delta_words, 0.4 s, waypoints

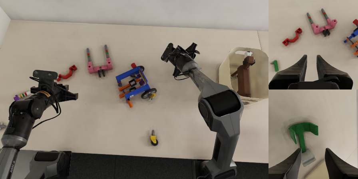R 249 791 455, 40 83 38, 49 -55 68, 42. L -266 678 279, 10 78 62, 99 0 -16, 17. Camera 878, 0 93 37, 100 0 0

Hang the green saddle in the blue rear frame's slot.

R left 12 up 1 near 9 tipnear 9 ccw 31 tipright 19 open 1 L right 0 tipaway 0 close 1
